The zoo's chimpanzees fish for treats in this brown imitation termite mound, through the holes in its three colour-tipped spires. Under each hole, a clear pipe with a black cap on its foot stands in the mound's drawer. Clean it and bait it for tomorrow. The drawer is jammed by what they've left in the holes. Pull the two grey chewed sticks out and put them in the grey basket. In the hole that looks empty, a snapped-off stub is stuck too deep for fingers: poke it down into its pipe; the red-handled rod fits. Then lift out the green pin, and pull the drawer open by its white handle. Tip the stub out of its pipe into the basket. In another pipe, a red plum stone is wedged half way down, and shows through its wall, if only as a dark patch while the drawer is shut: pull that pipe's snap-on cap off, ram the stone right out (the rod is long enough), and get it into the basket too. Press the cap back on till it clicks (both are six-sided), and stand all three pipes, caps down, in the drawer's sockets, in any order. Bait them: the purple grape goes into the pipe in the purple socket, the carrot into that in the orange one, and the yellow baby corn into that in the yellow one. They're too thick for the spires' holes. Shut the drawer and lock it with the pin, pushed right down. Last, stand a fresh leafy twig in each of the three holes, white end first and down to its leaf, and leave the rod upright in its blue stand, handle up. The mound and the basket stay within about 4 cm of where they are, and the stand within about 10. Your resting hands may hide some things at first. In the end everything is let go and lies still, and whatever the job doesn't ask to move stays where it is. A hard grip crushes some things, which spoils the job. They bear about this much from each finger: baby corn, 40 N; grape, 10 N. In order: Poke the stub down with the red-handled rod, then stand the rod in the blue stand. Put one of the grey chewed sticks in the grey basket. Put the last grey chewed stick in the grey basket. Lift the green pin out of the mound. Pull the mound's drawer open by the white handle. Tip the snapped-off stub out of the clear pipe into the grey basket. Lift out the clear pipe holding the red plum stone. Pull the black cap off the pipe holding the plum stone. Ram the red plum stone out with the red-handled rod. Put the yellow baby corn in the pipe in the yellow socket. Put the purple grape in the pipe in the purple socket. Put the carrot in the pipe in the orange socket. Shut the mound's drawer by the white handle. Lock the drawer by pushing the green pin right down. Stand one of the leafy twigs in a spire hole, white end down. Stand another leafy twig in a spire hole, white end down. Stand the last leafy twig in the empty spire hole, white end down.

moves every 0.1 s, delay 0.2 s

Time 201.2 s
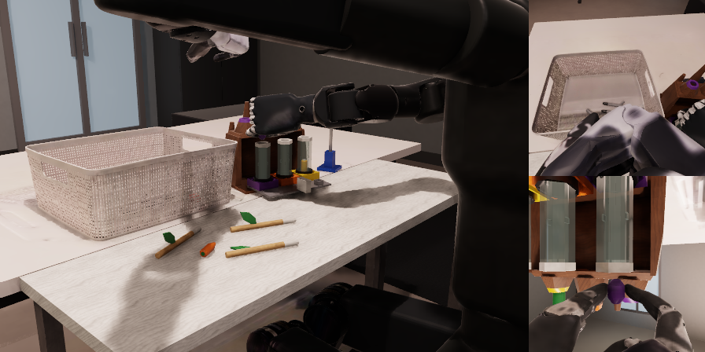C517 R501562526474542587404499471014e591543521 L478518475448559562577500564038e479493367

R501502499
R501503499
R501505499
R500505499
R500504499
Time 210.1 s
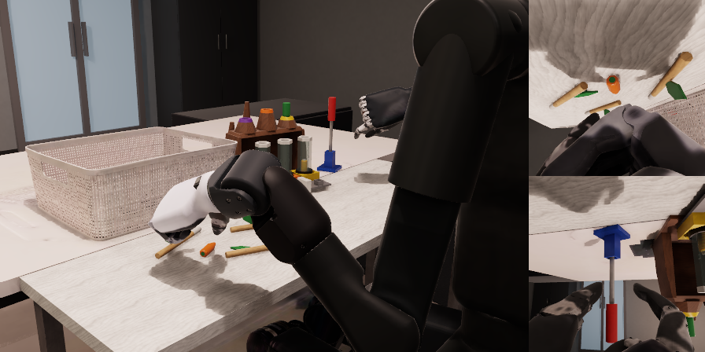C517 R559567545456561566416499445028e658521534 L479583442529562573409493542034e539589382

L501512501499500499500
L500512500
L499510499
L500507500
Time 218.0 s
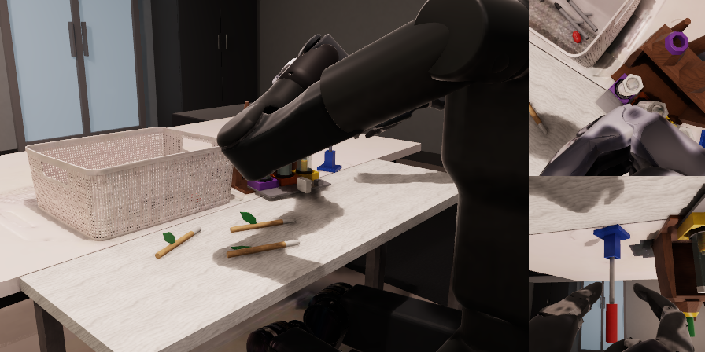C517 R559567545456561566416499445029e658521534 L513551518461591516522493597012e499545435

L505500526495510513495
L501501520496507510495
L499505515498505506495
L499508513498504505495e498484505
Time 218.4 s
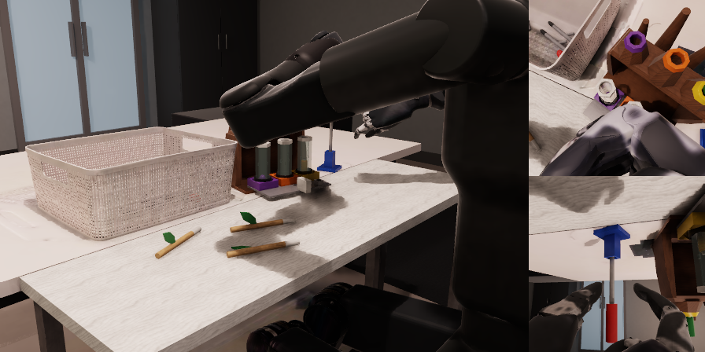C517 R559567545456561566416499445029e658521534 L515551527451586515533502594012e499535442

L496510511498503504495e497484504
L496506509499503504495
L496504507499501503495
L498506504
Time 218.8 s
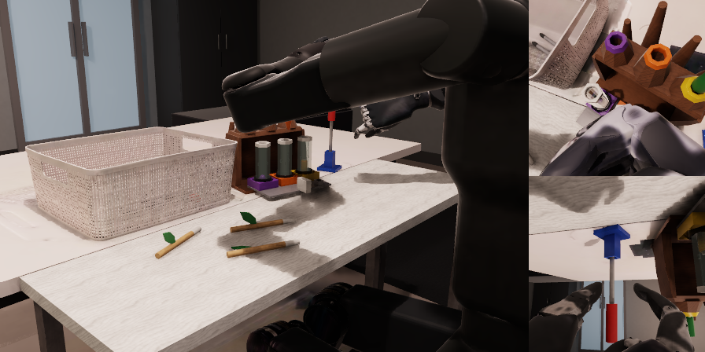C517 R559567545456561566416499445029e658521534 L516553532447583516539507592012e499531444

L500507503
L501509503e499497500
L501509502500501499495e499496500
L501507501
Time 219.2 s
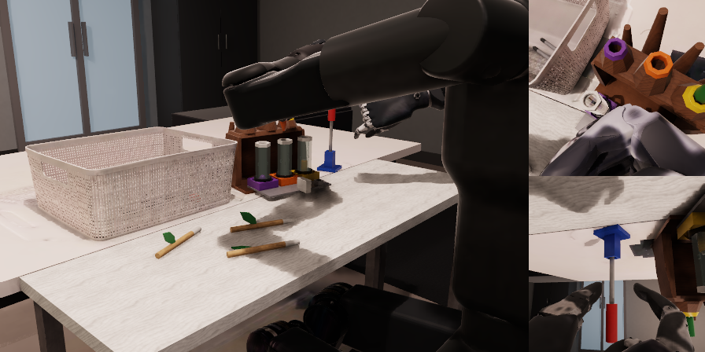C517 R559567545456561566416499445029e658521534 L514555533445582516538508592012e499530445

L501502502
hold
hold
L502501501
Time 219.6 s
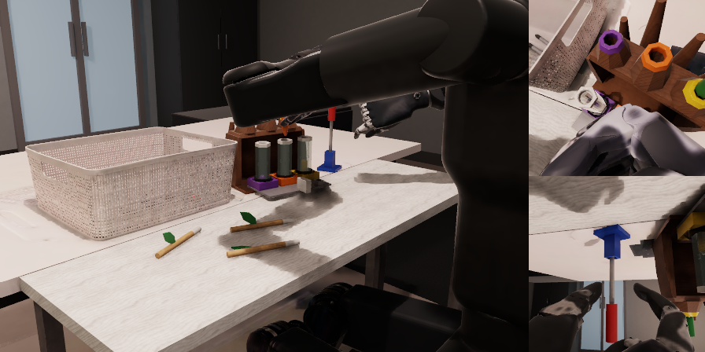C517 R559567545456561566416499445029e658521534 L515557533446582516539508592012e499530445

L502501501
hold
hold
L501505500
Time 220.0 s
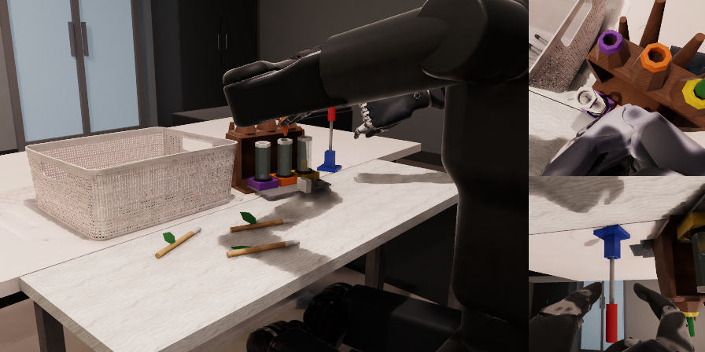C517 R559567545456561566416499445029e658521534 L515557534446582516539508592012e499530445

L502508501
L502508500
L500508500
L500508500
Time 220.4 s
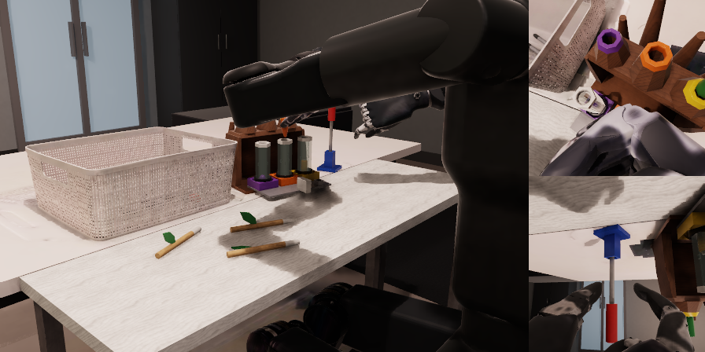C517 R559567545456561566416499445029e658521534 L514558534446582516539508592012e499530445

L501507500
L501507500
L501507500
L501507500
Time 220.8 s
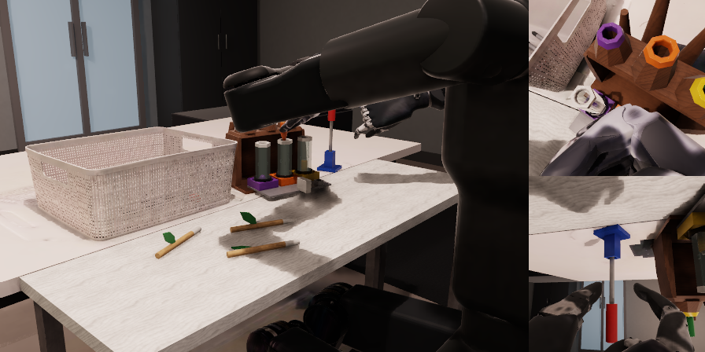C517 R559567545456561566416499445029e658521534 L514561534446582516539508592012e500532444

L501505500
L501502500
hold
hold
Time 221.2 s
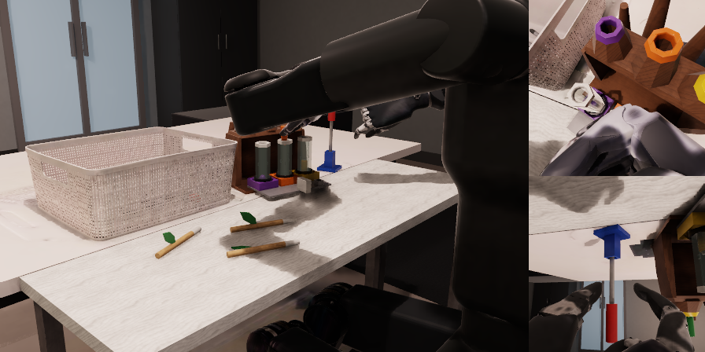C517 R559567545456561566416499445029e658521534 L514563533446583516539508592012e500533444

L501500500500501500523
L501500500500501500523
L500500500499500500511
hold
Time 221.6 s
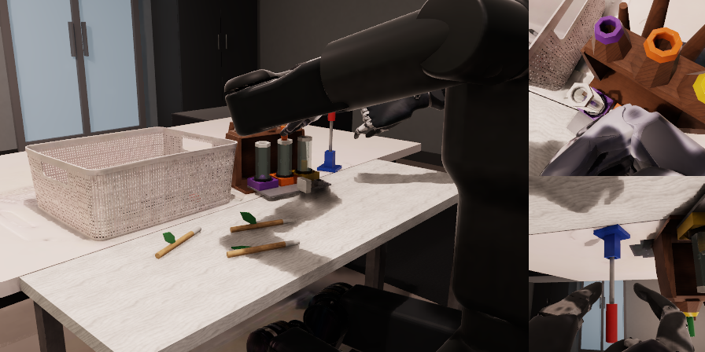C517 R559567545456561566416499445029e658521534 L514563534446582516539508592016e500533444

hold
hold
hold
R489501489500499499500 L500492494
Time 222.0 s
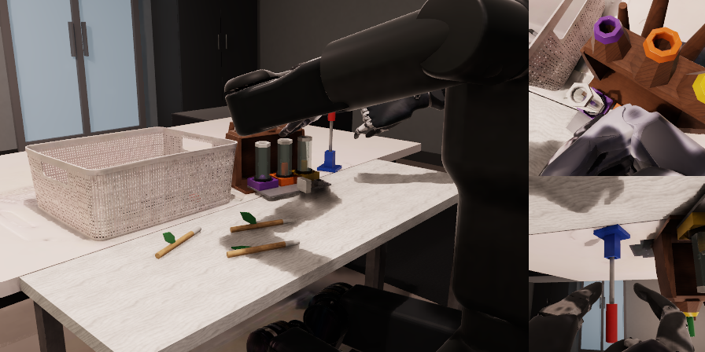C517 R559567545456561566416499445029e657522534 L514563534446583516539508592021e500533444

R478501479 L501484489
R469501470 L501477487500500499500
R473500474500496501500 L498480491
R473502474500496501500 L491484484500499497507
R472504473 L487487474499498494507
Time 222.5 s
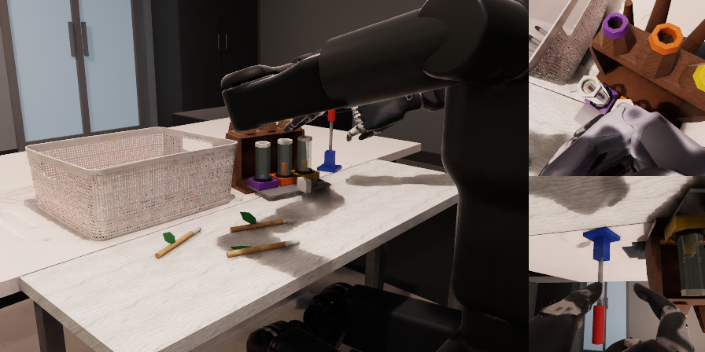C517 R553568540458562566416500446029e652526535 L517559530447584515539508592021e498531443

R468506467499498500500 L480486468498497492505
R474504472 L483490476499497494500
R475506473499497500500 L482489476499497495505
R474510473 L483489471498497493505
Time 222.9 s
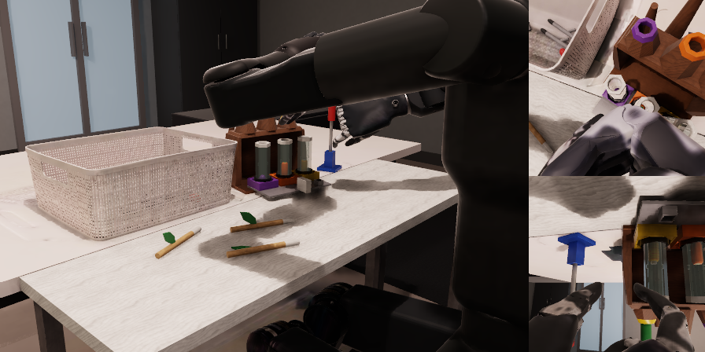C517 R545569532458562566416501446029e642532535 L513553522455588512538507592025e492528437

R471514469499498499500 L482484468499497492505
R479510476 L483488477499497495500e483487476
R480512477 L483489477499497495500e484485475
R479517478500500501500e474519490 L483486472499498493500
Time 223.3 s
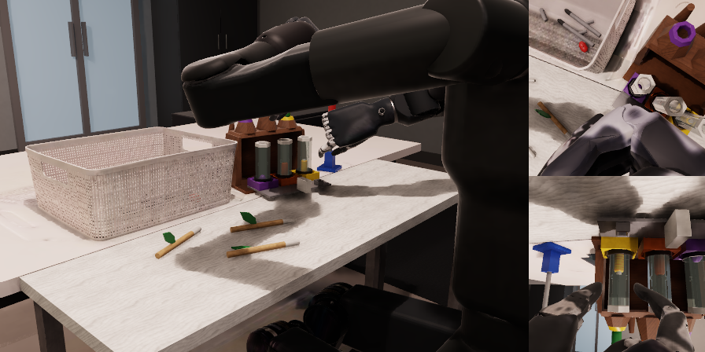C517 R536573523457563565417501445029e631539534 L508549511464593509536505593027e486526428

R476523473499500502500 L481483468500498492500
R483516478 L482486478501497495500
R489514488 L484487478500497495500
R492516496 L485488472498498493500
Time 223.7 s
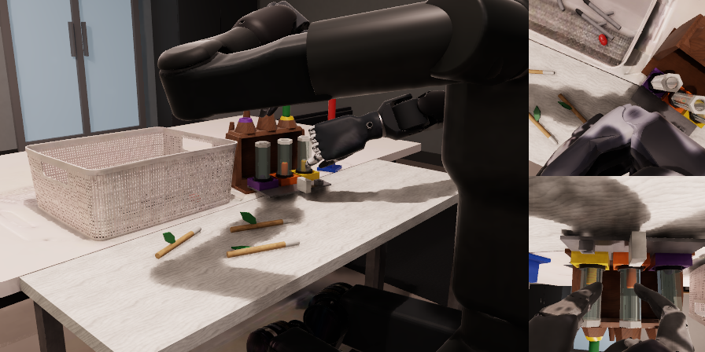C517 R529578517456561566417500445029e623545530 L503545501473596505534504594027e480521418

R492519500 L482485468499497492500e488483463
R494514497 L483488478500497495500e491485471
R497509497 L482487478500497496500
R498506498 L483485473499497493500
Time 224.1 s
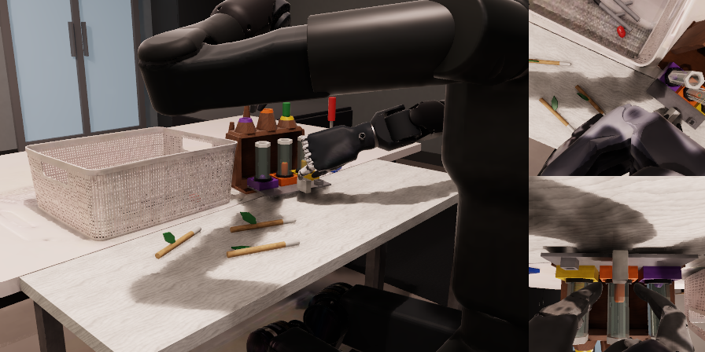C517 R526584516456561566417500445029e620548528 L498542491484599502532503595027e477518407

R498507500 L482484471499497492500
R499506500 L482487478500497495500
R499504499 L485490482500497497500
R499503498 L489492482499498496500
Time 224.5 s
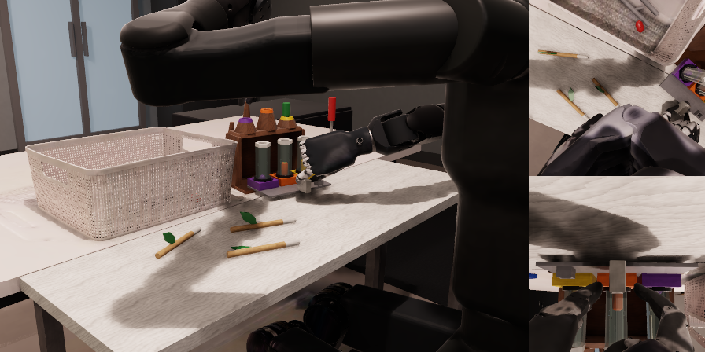C517 R525586517456562566417500445029e620549527 L494537482494600500530502595027e475514397

R499503498 L490492483500499496500
R499503498 L489493486500498497500
R499503498 L491495489500498497500e500491485
R499502497 L494496491e500491487
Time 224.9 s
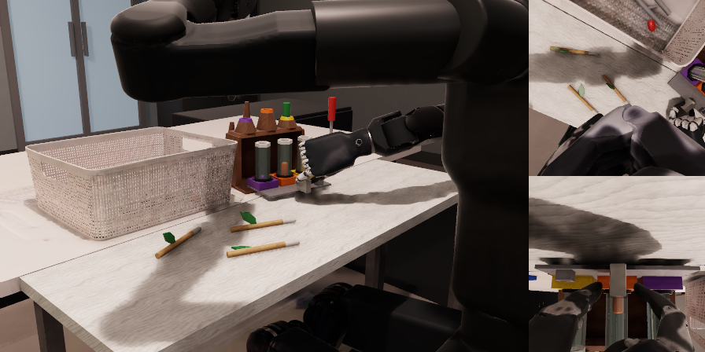C517 R525586517456562566417500445029e620549527 L490534476499600499528501596027e474511390

R500502497 L494496491499499499500
R500502497 L495496492
R500502498 L495496493500499499500
R499502498 L495496493
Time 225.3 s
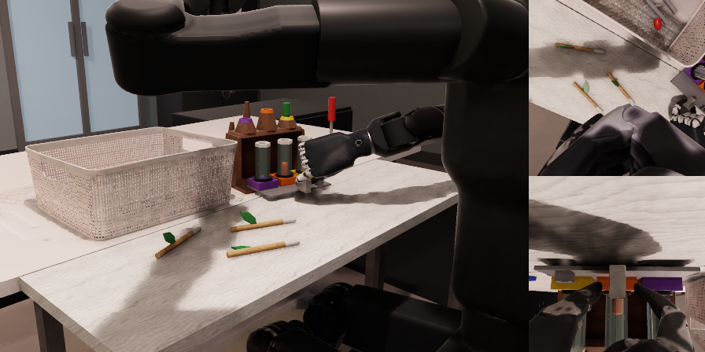C517 R524587517456562566417500445029e620549527 L488532472503600499527500596027e474509386

L496497495
R500501500499500500467 L498498497
R500500500499500501467 L499499499
R500500500500500501492
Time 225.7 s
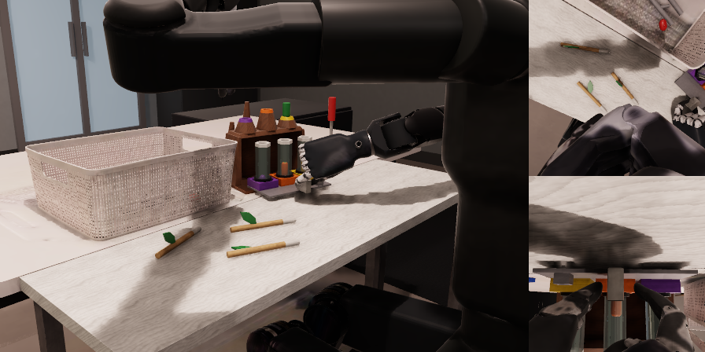C517 R524587516456562565417500445021e619550527 L487532470504600498526501597027e475508384

R500500500500500500492
R500500500500500500492
hold
hold
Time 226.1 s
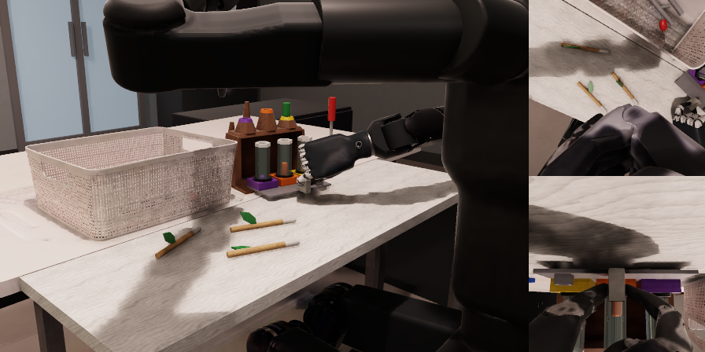C517 R524587516456561565417499444014e619550527 L487532470504600498526501597027e475508383

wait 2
R492498511
R485497521
R489499517
R489498516
R489499516
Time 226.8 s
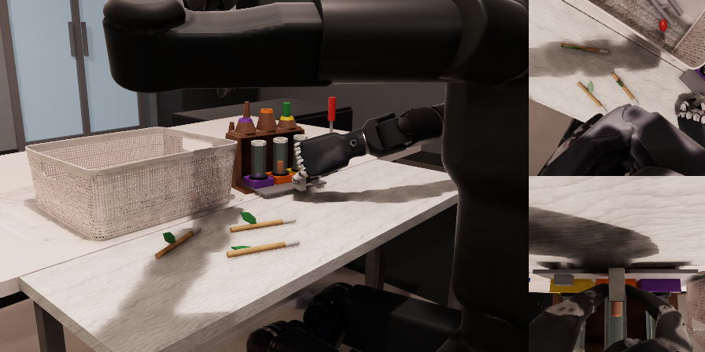C517 R522587520455562565417499444014e618549527 L487532470504600498526501596027e475508383

R489500517
R493500511
R494499509
R494500509
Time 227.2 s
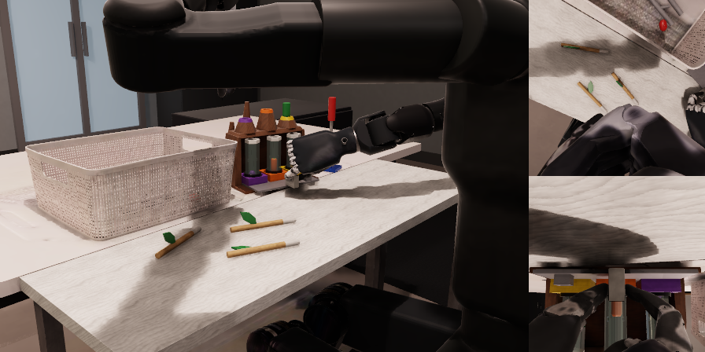C517 R518587526455562565417499444014e616547528 L487531470504600498526501596027e475508383

R494500509
R495500508
R496500505
R496500505
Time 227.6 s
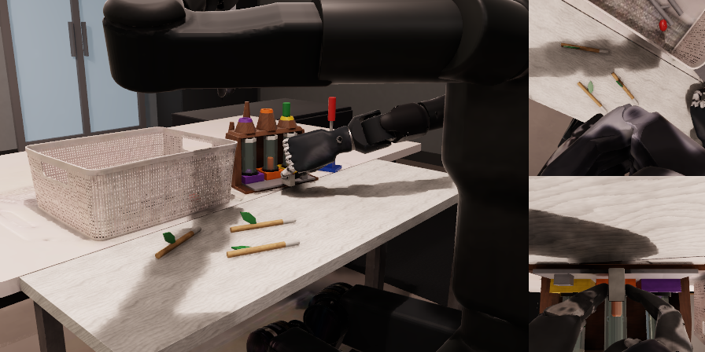C517 R516587529455562565417499444014e615546528 L487531470504600498526501596027e475508383

R495500507
R496500506
R497500503
hold
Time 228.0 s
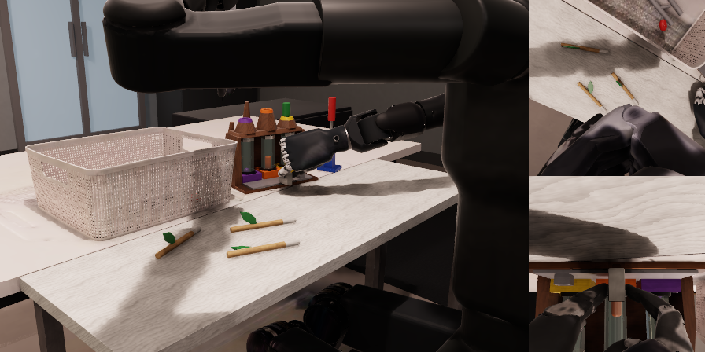C517 R515587531456561565417499444014e614546528 L487531470504600498526501596027e475508383

hold
hold
hold
hold
hold
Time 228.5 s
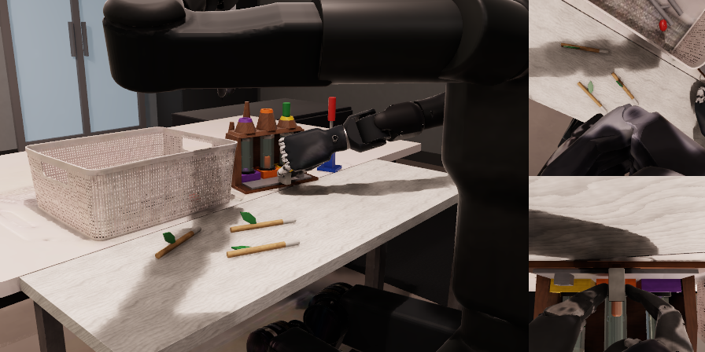C517 R514587532456561565417499445014e613545528 L487531470504600498526501596027e475508383

hold
R500500500499500500530
R500500500499500500530
R500500500500500500516
R500499501500500501505
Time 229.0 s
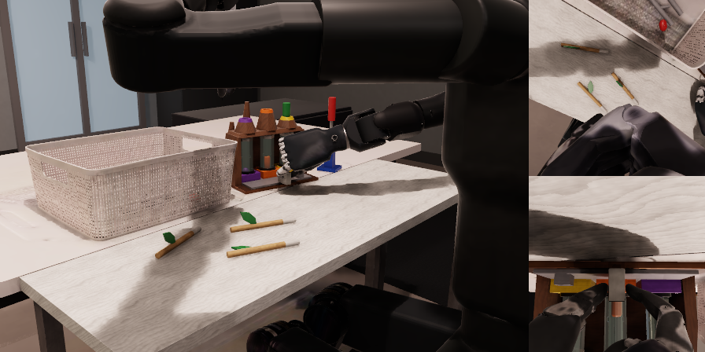C517 R514588532456562565417499445022e613545528 L487531470504600498526501596027e475508383

hold
hold
hold
R505487497
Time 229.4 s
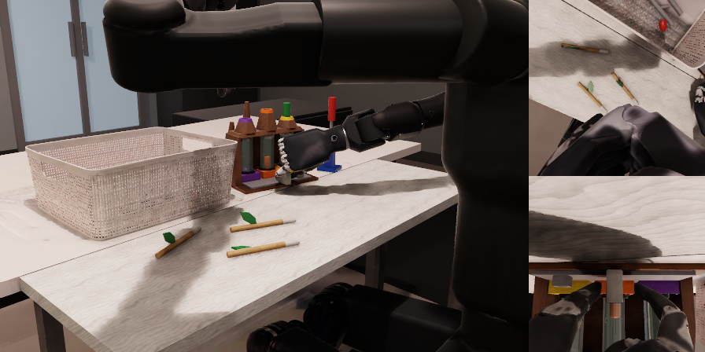C517 R514588531456562565417499444031e613545528 L487531470504600498526501596027e475508383

R509475494501501500500
R509463501
R507456511500500501500
R505450523500502502500
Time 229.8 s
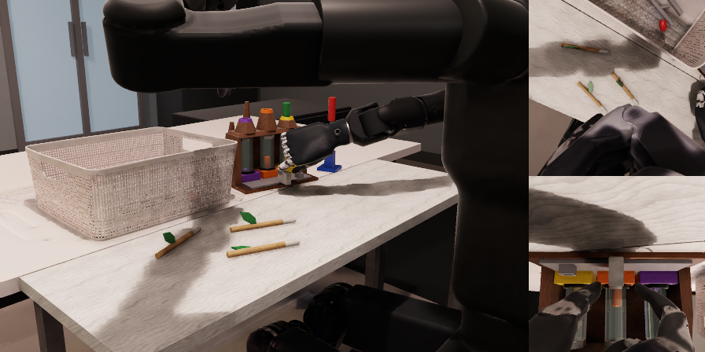C517 R516583529457563565417499445031e614543530 L487531470504600498526501596027e475508383

R505447529501502502500
R503447531502502502500e506456516
R502448532503501502500e506453515
R498448536506500502500
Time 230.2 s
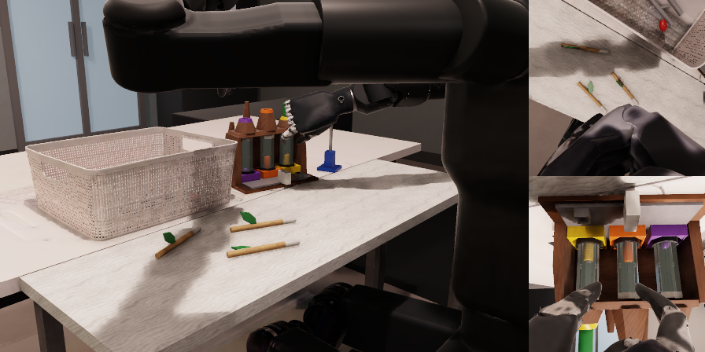C517 R518568534457564563416497446031e617535534 L487531470504600498526501596027e475508383

R496450540507499501500
R497466534505499498500
R499478527503500497500e496466504
R499487520501501496500e495469502
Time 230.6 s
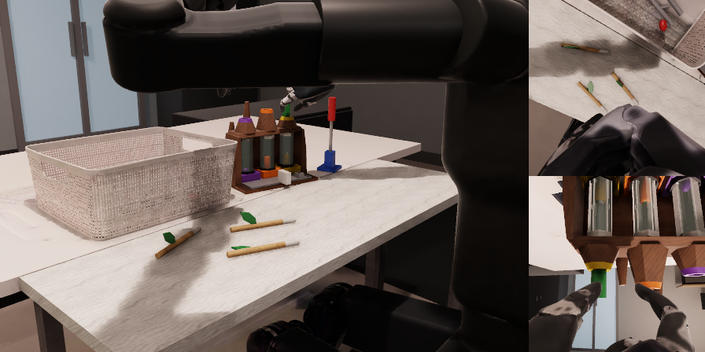C517 R517550547455561565417499444031e618518539 L487531470504600498526501596027e475508383

R499488518503501497500
R498487514502500499500
R499493507e497481500
R500501505e497483500
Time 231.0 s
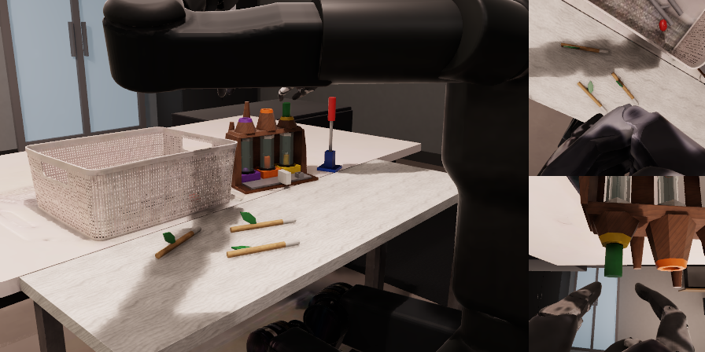C517 R516545554457562566418503444031e616509540 L487531470504600498526501596027e475508383

R499501505
R498501504
R499505503
R499507501e496493499
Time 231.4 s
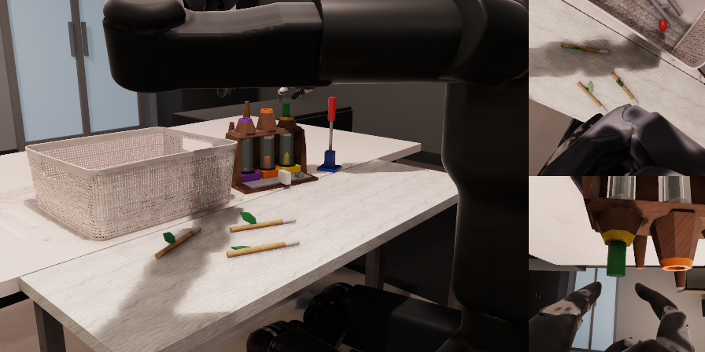C517 R516546555458562566418504443031e615505540 L487531470504600498526501596027e475508383

R499505500e496492499
hold
R497494500
R499498500
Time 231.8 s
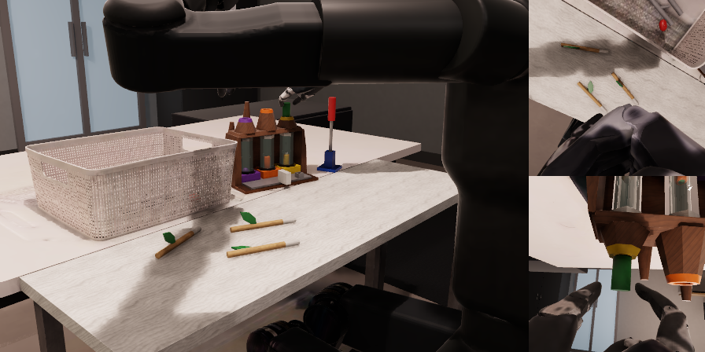C517 R517549556459562566418505444031e614504540 L487531470504600498526501596027e475508383

hold
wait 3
R500506500
R500513500
R500514500
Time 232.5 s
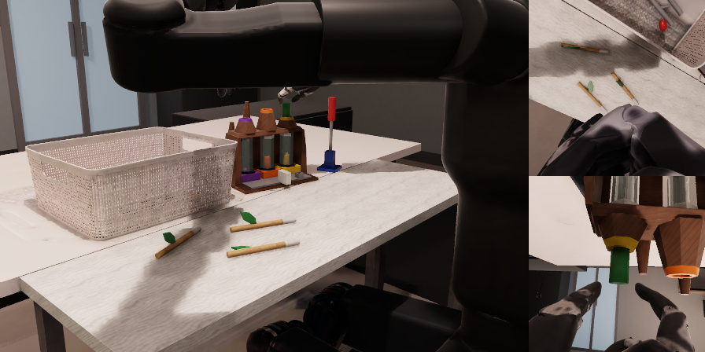C517 R516548556458562566418504444031e614504539 L487531470504600498526501596027e475508383

R501515500
R501512501e497499499
R501510500e497497499
R501506500501500498464
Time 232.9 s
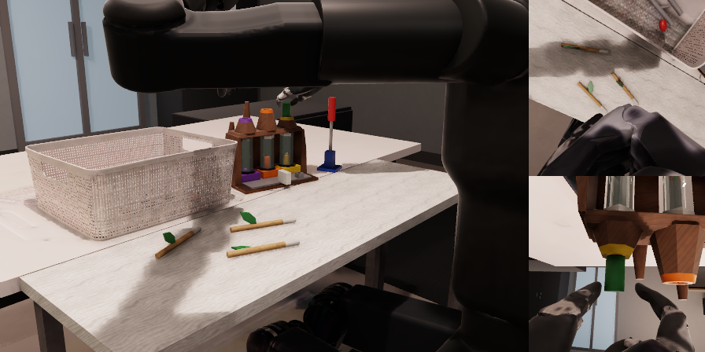C517 R515551556457562566418503444031e613505539 L487531470504600498526501596027e475508383

R499499500501500500464
R499499500500500500489
R500500501500500500489
R501500501500500500489
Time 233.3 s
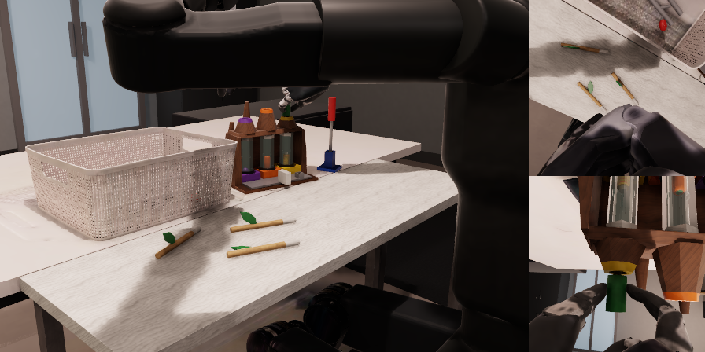C517 R516553556458562566418505444017e613505539 L487531470504600498526501596027e475508383

R501491500
R501483500
R501473501
R501467503
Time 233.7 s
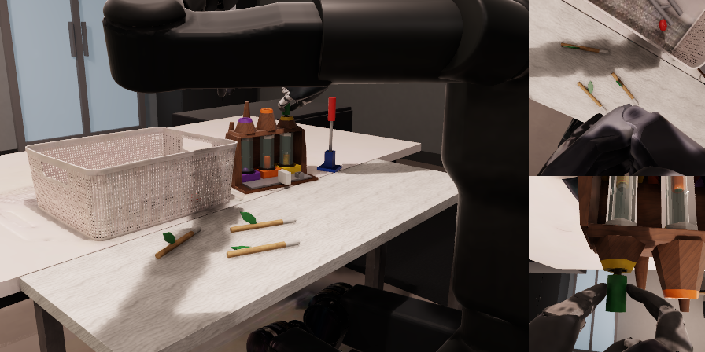C517 R516552556458562566418505443017e613504539 L487531470504600498526501596028e475508383

R500476503
R500487503
R502498502
R502500502
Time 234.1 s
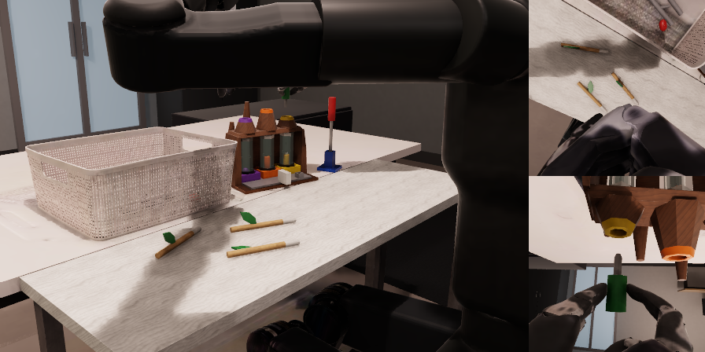C517 R515543556458562566418504443017e613499539 L487531470504600498526501596028e475508383

R502500502
R502500501
hold
hold
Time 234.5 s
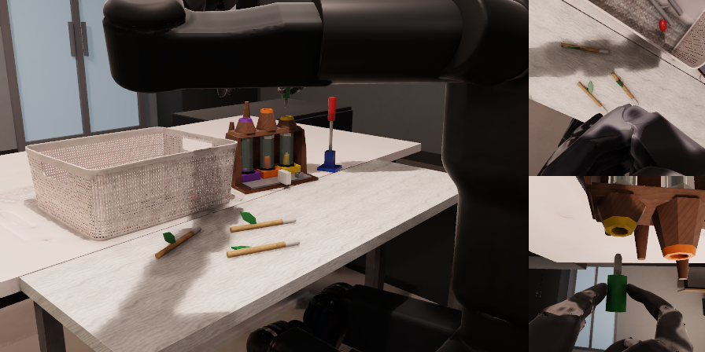C517 R515543557458562566418505444017e613499539 L487531470504600498526501596028e475508383

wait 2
R504500486
R509500471499501501490
R510499464499500503490
R512512472499499501490
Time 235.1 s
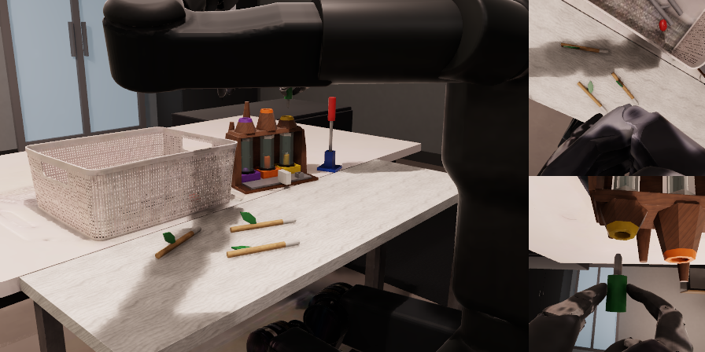C517 R517544556459562567417506445017e614499539 L487531470504600498526501596028e475508383

R516527480500498498490
R513526489
R508531495
R503535500
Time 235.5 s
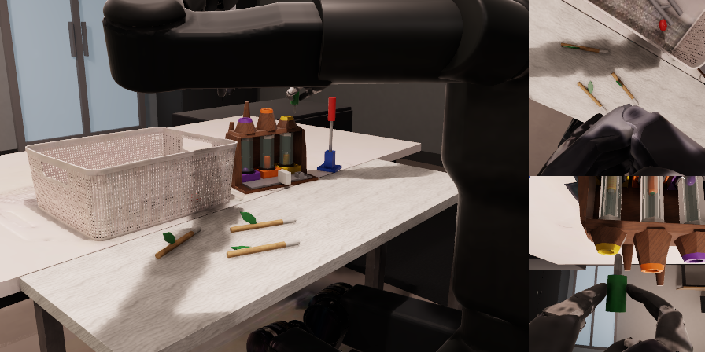C517 R521546543457561566418504443017e618501540 L487531470504600498526501596028e475508383

R503541499
R502544497
R501540498
R502535498
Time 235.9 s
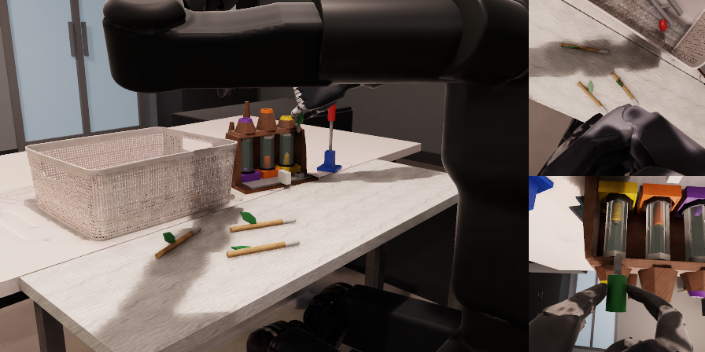C517 R523558544458561567417504444017e618507540 L487531470504600498526501596028e475508383

R501529498
R501520498
R500516498e501518498
R499514497e501518498
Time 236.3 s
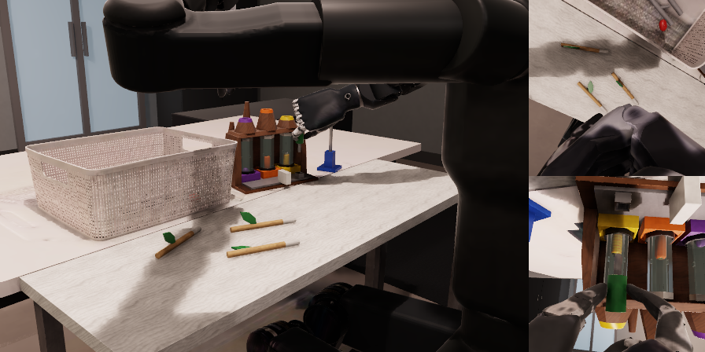C517 R523569544458562567417505444017e617514540 L487531470504600498526501596028e475508383

R500516497
R501516497
R499511497
R499510497
